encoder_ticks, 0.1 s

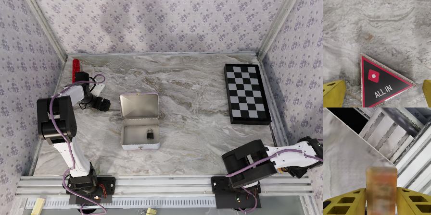R joints -77 64 43 -59 -7 -25, 62 -492 85, 15 -15 -98, -79 -62 -3, 29. L joints 5 108 66 -31 9 25, 395 327 17, 31 -12 -94, -33 -94 1, 79. Camera -175 0 952, 51 1 -86, 0 -100 -1
1166,2771,2541,1373,1967,1767,29,2108,3273,2799,1697,2152,2332,79

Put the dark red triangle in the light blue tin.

1297,2764,2561,1341,1981,1875,21,2102,3289,2787,1724,2155,2334,80
